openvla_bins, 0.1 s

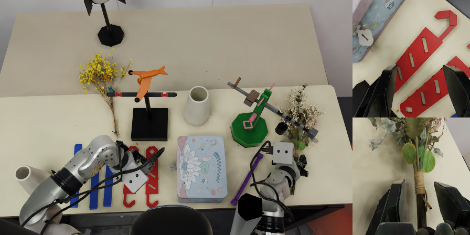R 350 111 888, 56 -38 74, 80 0 -60, 31. L -91 155 822, 44 49 75, -71 71 -4, 49. Camera 864, -1 -46 -89

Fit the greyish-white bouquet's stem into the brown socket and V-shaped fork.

128 128 128 128 128 128 0 128 128 128 128 128 128 152
